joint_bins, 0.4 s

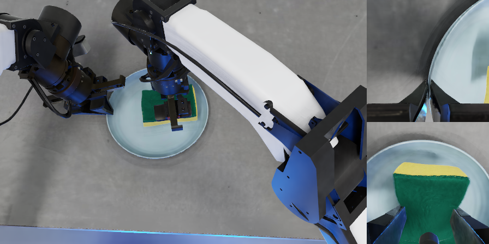R joints 46 142 134 -82 1 124, 343 39 54, -2 -2 -100, -98 -20 3, 46. L joints -12 109 69 -43 22 -17, 337 162 25, 0 -40 -92, 7 -92 40, 3. Camera 69 -2 606, 40 3 -92, 7 -100 0

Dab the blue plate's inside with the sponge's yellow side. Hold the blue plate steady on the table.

109 97 81 145 128 111 4 128 128 128 128 128 128 0
